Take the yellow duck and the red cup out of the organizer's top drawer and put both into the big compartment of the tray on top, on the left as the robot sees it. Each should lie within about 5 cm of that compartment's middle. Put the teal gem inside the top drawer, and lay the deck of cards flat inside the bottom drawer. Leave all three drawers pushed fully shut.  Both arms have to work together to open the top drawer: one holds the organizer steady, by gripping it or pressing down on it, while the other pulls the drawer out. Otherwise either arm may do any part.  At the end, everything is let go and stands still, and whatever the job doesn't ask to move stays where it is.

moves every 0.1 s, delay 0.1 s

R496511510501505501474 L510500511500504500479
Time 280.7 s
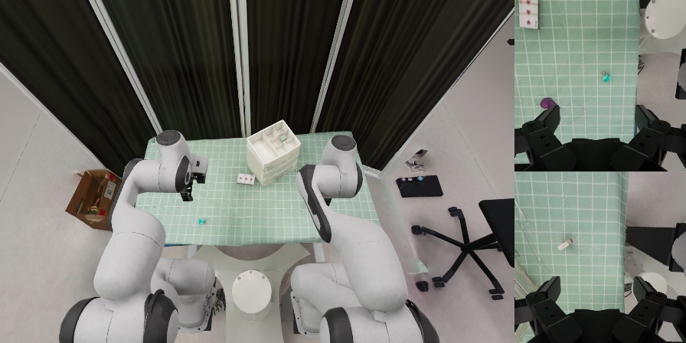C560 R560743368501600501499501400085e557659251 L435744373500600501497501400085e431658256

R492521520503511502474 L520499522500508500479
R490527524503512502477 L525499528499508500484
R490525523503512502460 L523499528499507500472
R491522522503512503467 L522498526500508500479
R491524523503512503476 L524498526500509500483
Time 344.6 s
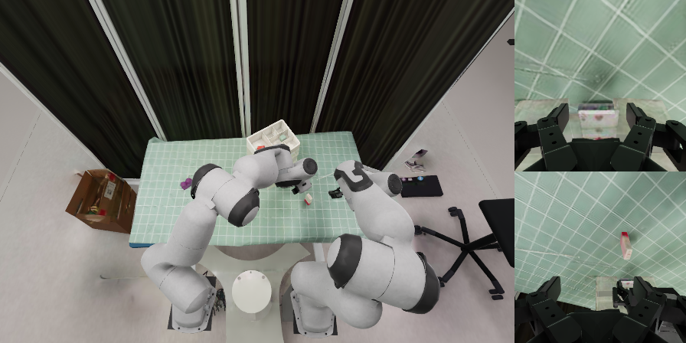C560 R587771389472587541417500445085e562651278 L532809421477591533417500444066e475682338

L494499508
L493500510501500501500
L495501508
L497501506
L497500506501500501500
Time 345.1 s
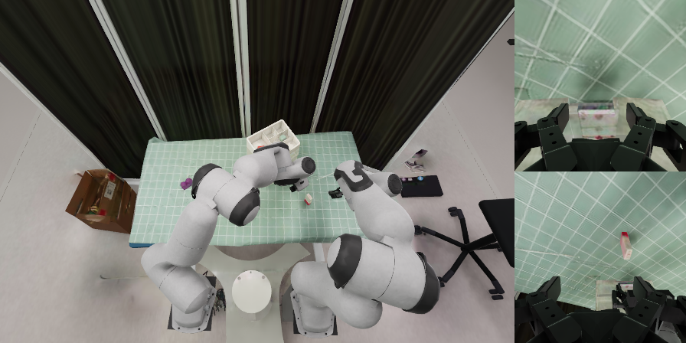C560 R587771389472587541417500445085e562651278 L529809424476591535417500444066e475682338

L495500507
L496500505
L498500503
L498500503
L498500502
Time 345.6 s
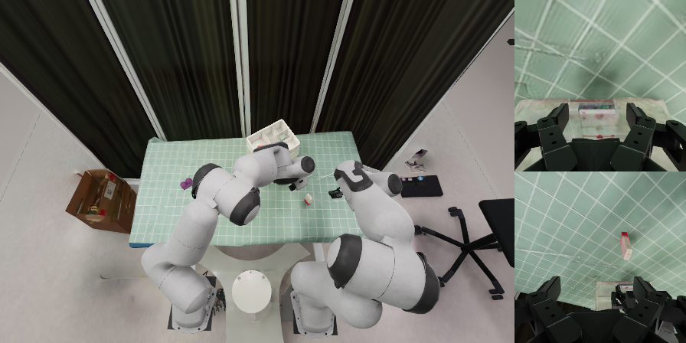C560 R587771389472587541417500445085e562651278 L528809426476590536417500444066e475683339

L498500501
L498500501
L498500501
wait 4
L501494496499500499500
L503488493498500498500
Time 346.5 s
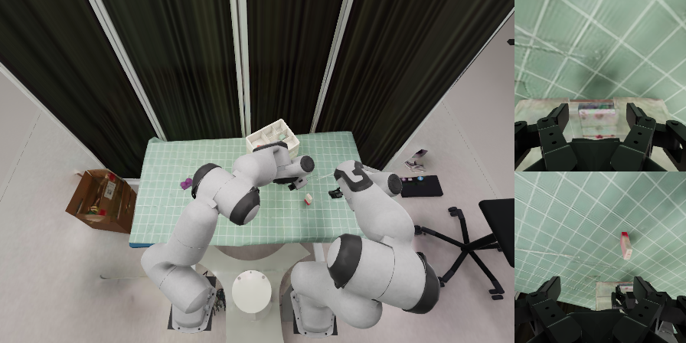C560 R587771389472587541417500445085e562651278 L528809427476590535417500444066e474681338

L507470483494500496508
L510457475490500495508
L511451471489500494511
L510454472489500494506
L509462474490500494509
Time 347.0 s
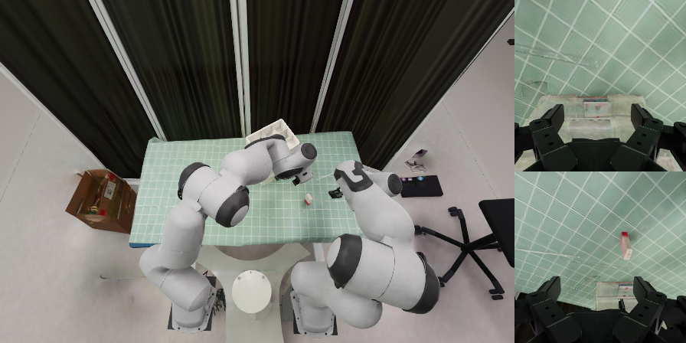C560 R587771389472587541417500445085e562651278 L533791418484596524417500444078e467673333

L509464477491500494505
L504479487495500497500
L501495494
L500505499
L502503500
